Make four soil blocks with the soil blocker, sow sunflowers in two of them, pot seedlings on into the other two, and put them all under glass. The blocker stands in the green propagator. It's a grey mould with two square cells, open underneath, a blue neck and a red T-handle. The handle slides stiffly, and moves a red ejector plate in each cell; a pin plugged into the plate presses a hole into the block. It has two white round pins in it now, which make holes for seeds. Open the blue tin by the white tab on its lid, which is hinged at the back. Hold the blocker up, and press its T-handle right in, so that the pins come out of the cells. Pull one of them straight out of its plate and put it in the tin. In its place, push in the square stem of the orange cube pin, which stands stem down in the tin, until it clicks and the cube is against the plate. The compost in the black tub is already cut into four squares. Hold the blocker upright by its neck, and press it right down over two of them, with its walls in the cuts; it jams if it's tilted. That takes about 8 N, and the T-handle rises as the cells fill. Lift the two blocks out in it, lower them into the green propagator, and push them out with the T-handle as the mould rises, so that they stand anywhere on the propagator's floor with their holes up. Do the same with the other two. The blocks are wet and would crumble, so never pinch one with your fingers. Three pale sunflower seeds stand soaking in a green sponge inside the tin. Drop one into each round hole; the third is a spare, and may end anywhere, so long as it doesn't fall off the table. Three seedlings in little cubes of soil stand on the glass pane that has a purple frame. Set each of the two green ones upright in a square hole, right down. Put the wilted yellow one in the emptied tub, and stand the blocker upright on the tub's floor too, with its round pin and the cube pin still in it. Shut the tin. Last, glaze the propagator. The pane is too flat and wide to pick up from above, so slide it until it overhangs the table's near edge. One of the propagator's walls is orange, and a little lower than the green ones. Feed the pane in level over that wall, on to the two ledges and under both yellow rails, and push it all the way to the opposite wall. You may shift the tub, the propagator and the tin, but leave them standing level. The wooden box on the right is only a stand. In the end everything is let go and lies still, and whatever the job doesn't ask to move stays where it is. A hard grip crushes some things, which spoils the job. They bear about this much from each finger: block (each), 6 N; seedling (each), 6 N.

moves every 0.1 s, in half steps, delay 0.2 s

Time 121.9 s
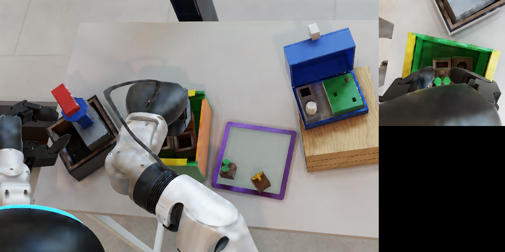C561 R440694345474596491491506599021e470653293 L400690348568557547447493585036e399671275

R495512497
R497506496
R495504497
R495502497
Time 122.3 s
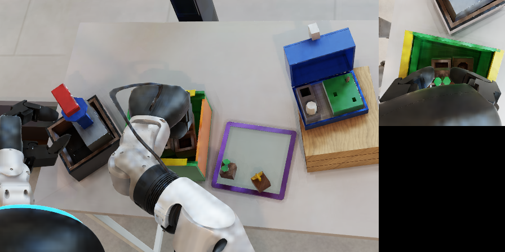C561 R441696345474596491491506599021e469654292 L400690348568557547447493585036e399671275

R496502499
hold
hold
hold
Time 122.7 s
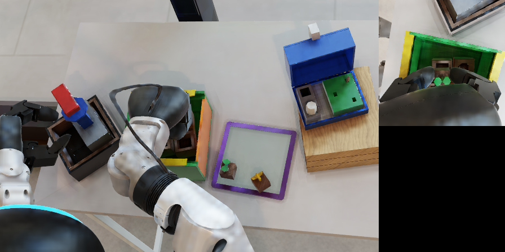C561 R440697345474596491491506599021e469654292 L400690348568557547447493585036e399671275

hold
hold
R502504498
R502508498
R500510498
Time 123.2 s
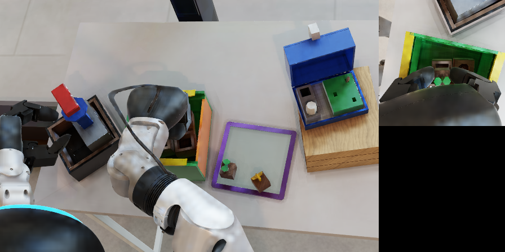C561 R440697345475596492490506599021e469654292 L400690348568557547447493585036e399671275

R500512500
R500514500
R502516500
R500510500
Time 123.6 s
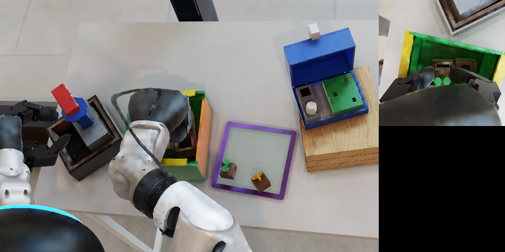C561 R440699344475597492490506599021e468654292 L400690348568557547447493585036e399671275

R502506498
R504504497
hold
hold
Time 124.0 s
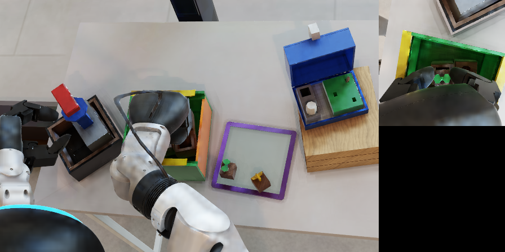C561 R440700344475597492489505599021e467654291 L400690348568557547447493585036e399671275

hold
hold
hold
hold
hold
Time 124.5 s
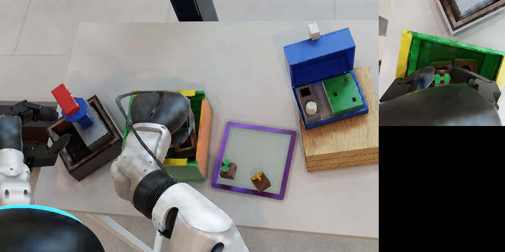C561 R440700344475596492489506599021e468655291 L400690348568557547447493585036e399671275

R500500500498500500513
R500500500498500500513
R500500500500500500509
R500498502502500500507
R498498502502500500506
R498498502502500500505
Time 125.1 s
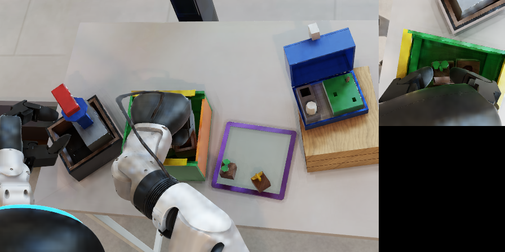C561 R440701344474596491490507599024e468655291 L400690348568557547447493585036e399671275

R500498502500500500505
R500498502500500500505
R498498502500500500505
R500500500500500500505
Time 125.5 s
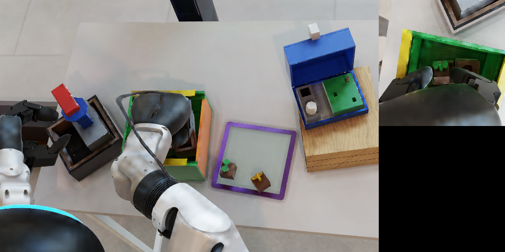C561 R440701344475596491490507599025e468655291 L400690348568557547447493585036e399671275

R500500500500500500505
R498474500
R500450498
R506428503502500502500
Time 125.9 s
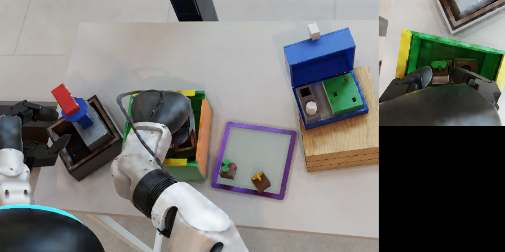C561 R440700344474596491490507599026e468654292 L400690348568557547447493585036e399671275

R517420504
R536434511503502506500
R553452517503504508500
R561462518502506512500
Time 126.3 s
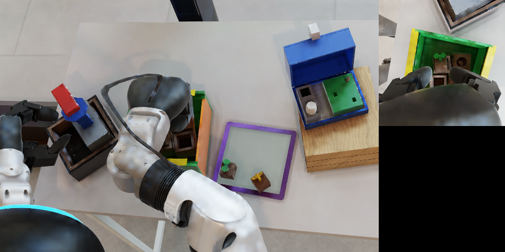C561 R442690345474596491491506599026e473653294 L400690348568557547447493585036e399671275

R538476511501504508500
R538476511501504510500
R551474517501506510500
R572468527502508512500
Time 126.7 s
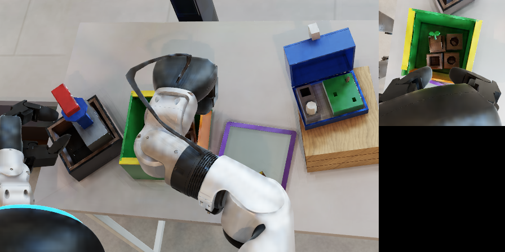C561 R453683348471595494494505600026e485651297 L400690348568557547447493585036e399671275

R545478516499504510500
R542478514500504512500
R555474519500506512500
R570466523502508512500
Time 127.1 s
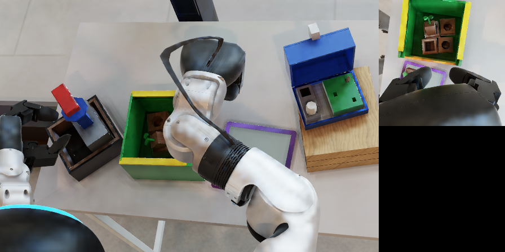C561 R463679352467594496497504600026e492650297 L400690348568557547447493585036e399671275

R547476516501506510500
R547474518502506512500
R558472522502506512500
R576468526502508512500
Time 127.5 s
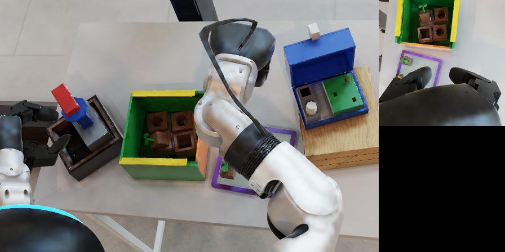C561 R473675355463593497500503600026e498648297 L400690348568557547447493585036e399671275

R555474519501506510500
R549472520502506512500
R560470524502508512500
R572466527504510512500
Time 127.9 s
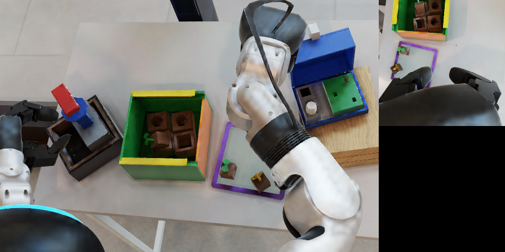C561 R483672358459591498503503600026e503646296 L400690348568557547447493585036e399671275

R555474519503506510500
R547478516503506510500
R540480515503506510500
R540480515503506508500
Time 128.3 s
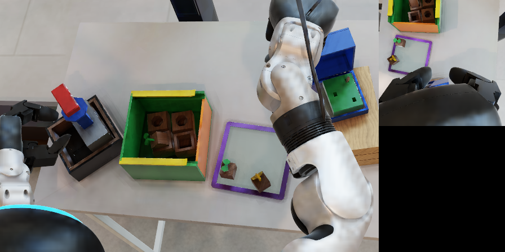C561 R492669361455589501507503600026e505643296 L400690348568557547447493585036e399671275

R536482513503504508500
R532482512503504506500
R528484510503504506500
R523484509503504506500
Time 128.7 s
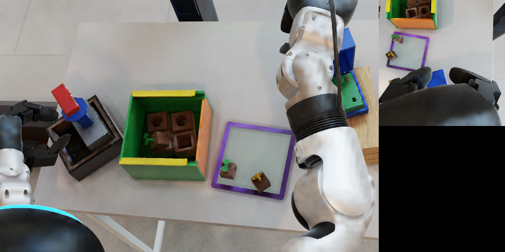C561 R498667363452588501508503600026e506641296 L400690348568557547447493585036e399671275

R521486507503504506500
R521486507503504506500
R519486507505504505500
R513488506505504503500
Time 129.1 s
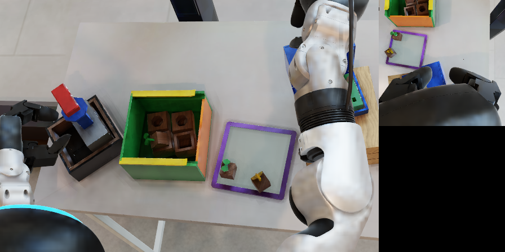C561 R501667364451587502509503600026e505639297 L400690348568557547447493585036e399671275

R507488505
R505488503
R503488504
R503488504
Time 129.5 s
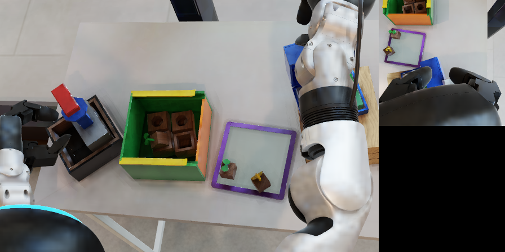C561 R503666365451587503511502599026e505638297 L400690348568557547447493585036e399671275

R503488504
R502492502
R502496500
hold
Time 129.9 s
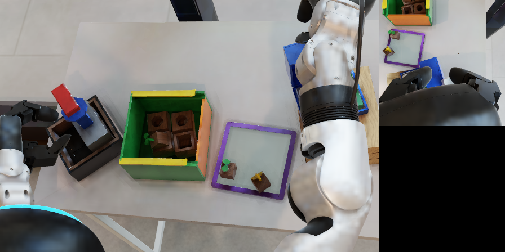C561 R503665365451587504511502599026e505638297 L400690348568557547447493585036e399671275

hold
hold
hold
R500502500498500500531 L487484480500500502496
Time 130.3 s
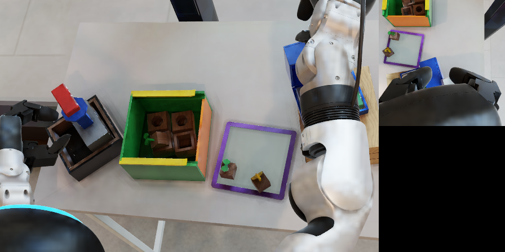C561 R503665365451587505511501599026e505637297 L400690348568557547447493585036e399671274

R500502500498500500531 L474468457500502502500
R502502500498500500525 L464454444500504502500
R498498500500498500517 L475462463
R498514500500498500511 L500472468503516508500
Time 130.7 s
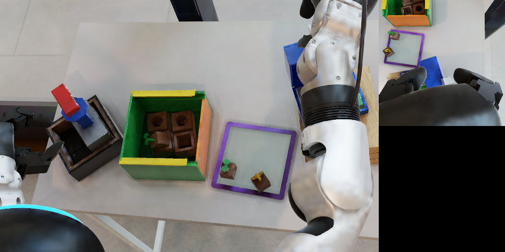C561 R504665365450587505512501599042e505638297 L397688343567558546448493585036e397671271

R496530503500498500508 L517482465504528516500
R498540500500500500507 L532488465505538524500
R499542496500500502506 L545492474505542524500
R506522481500502502506 L545498476503540524500
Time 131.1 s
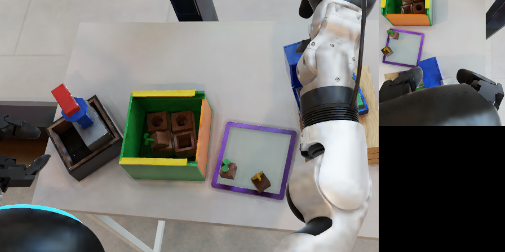C561 R503668365450587504510501599050e505639297 L397683337569561539458490590036e392670265

R504500469503500504506 L545498476503540526500
R508482456503500506505 L554496479505540525500
R507476451501500508505 L564494481505540525500
R503480447501498510505 L575496484503538524500
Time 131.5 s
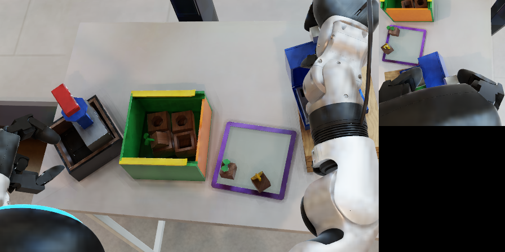C561 R505671361449586505511501599051e509643293 L405682333568569524483483597036e389668262

R501482449501498510505 L579496489503536524500
R503486463501500508505 L560498494502524518500
R505490463503500506505 L559508492502524518500
R508498458503500506505 L564516493502526518500
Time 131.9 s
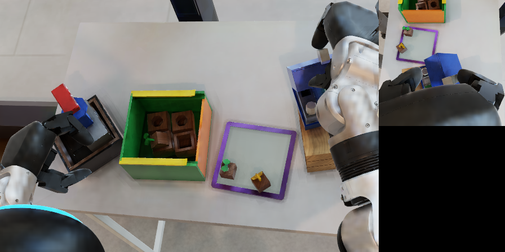C561 R506669353446584504511502599052e517645286 L417681330563577511507480598036e388667265

R509498462503502506505 L558516494502524518500
R507500465503502506505 L560520494502524518500
R509504462503502506505 L566522493501526520500
R512504466503502504505 L558520494500522518500
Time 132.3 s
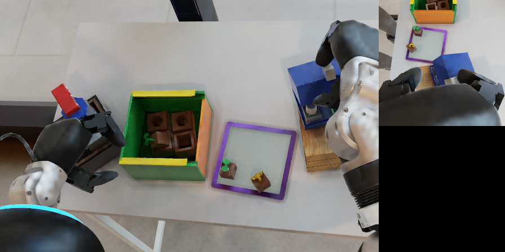C561 R507669345444582504510502599052e521647279 L430682329556583502527480594036e390668271

R510508468505502503500 L558522494500522518500
R512514468505502503500 L564522493502526518500
R512514470 L558518496502524518500
R511516474 L560520496502524518500
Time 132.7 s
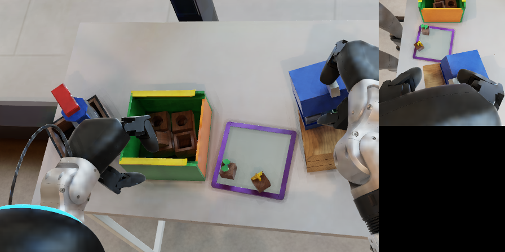C561 R508672339442581504510503599052e524649273 L441685328547588494543483588036e394668277

R513520474 L566522495503526520500
R513520476 L560520496504524518500
R511506488 L560520496504524518500
R507500495 L566520495505526520500
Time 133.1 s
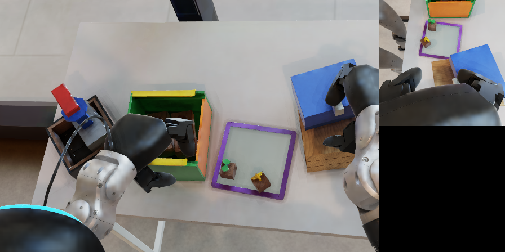C561 R509677333441580504510503599052e525651267 L454688327537592488559486579036e401668283

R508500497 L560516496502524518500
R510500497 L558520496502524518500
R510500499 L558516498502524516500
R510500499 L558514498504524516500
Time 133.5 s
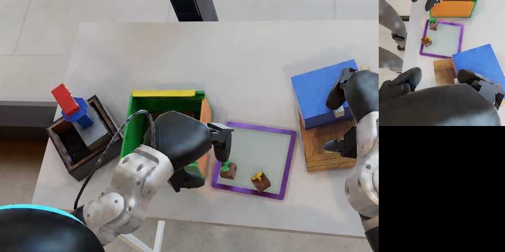C561 R509677333441580505510502600052e525652266 L464691325527595485571491570036e408667288

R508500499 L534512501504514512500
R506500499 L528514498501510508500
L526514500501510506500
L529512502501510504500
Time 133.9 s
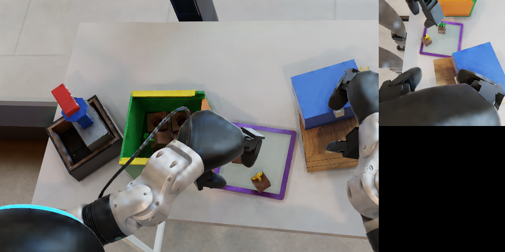C561 R510677332441580505511501599052e525652265 L473694325515597484581497559036e415665292

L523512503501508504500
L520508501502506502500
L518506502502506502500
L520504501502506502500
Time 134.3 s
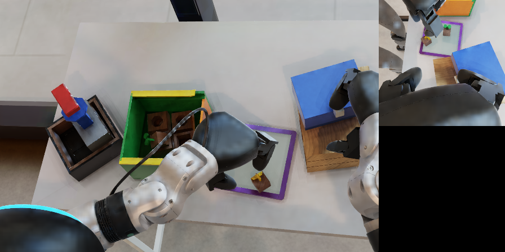C561 R510677332441580506511501599052e525652265 L476697324511598483584500555036e419664293

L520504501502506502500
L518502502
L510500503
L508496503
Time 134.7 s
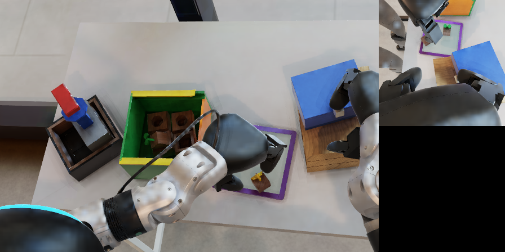C561 R510677332441580506511501599052e525652265 L479698324509598483586501552036e422664294

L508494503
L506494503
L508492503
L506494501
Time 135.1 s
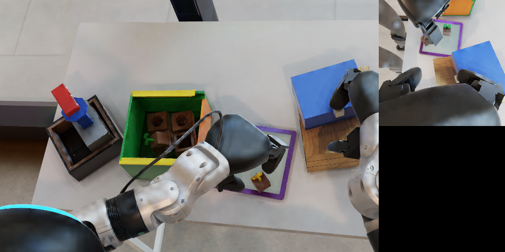C561 R510677332441580506511501599052e525652265 L479699324508598483586502551036e422664294

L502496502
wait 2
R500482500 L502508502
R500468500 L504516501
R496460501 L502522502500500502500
